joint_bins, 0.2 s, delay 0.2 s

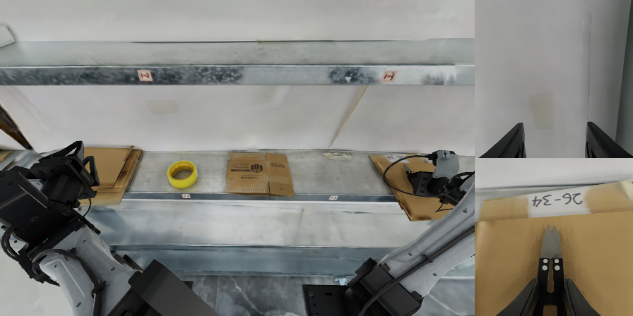R joints -56 116 53 17 -41 -32, 342 -533 39, 85 -7 -53, -10 -100 -2, 19. L joints 60 35 12 23 49 -90, 229 369 237, 98 18 0, 0 1 100, 43. Camera -94 12 547, 71 3 -70, 3 -100 -1

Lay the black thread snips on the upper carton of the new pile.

128 132 128 132 128 129 0 128 128 128 128 128 128 114
